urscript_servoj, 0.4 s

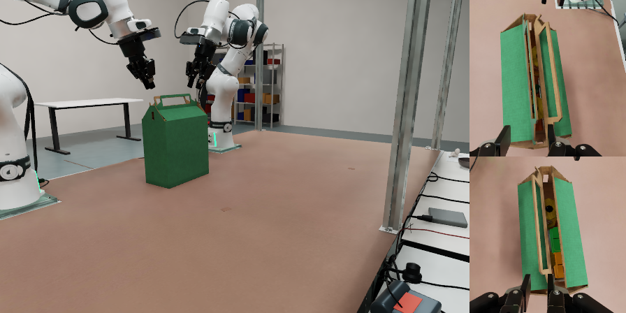R joints 47 -39 17 -148 20 132 -35, 174 -109 363, 10 37 -92, 99 -8 7, 22. L joints 70 35 -133 -136 13 128 21, 218 78 358, -10 -37 -92, -99 7 8, 44. Camera 1120 -907 397, -57 79 -24, 81 58 0
servoj([0.8138, -0.6766, 0.2967, -2.5824, 0.3515, 2.3002, -0.6084]) # right
rq_move(193) # right
servoj([1.2253, 0.6187, -2.3270, -2.3790, 0.2352, 2.2305, 0.3682]) # left
rq_move(129) # left

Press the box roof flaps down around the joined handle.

servoj([0.8133, -0.7067, 0.2977, -2.6050, 0.3459, 2.2940, -0.6094]) # right
servoj([1.2294, 0.6291, -2.3263, -2.3715, 0.2341, 2.2019, 0.3695]) # left
rq_move(54) # left
